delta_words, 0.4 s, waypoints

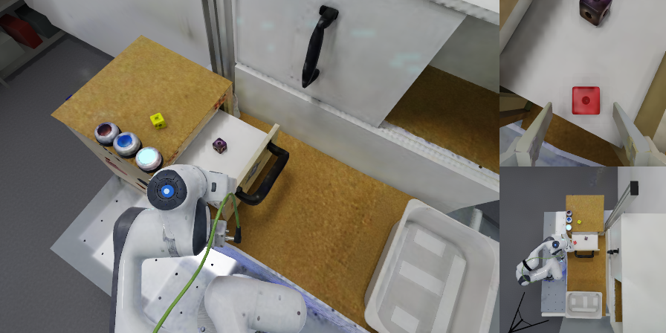R -125 736 307, 4 90 43, 100 -1 -8, 65. Camera 926, 1 90 44, 100 -1 0

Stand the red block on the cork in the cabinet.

R right 1 down 44 away 12 tipaway 0 open 1
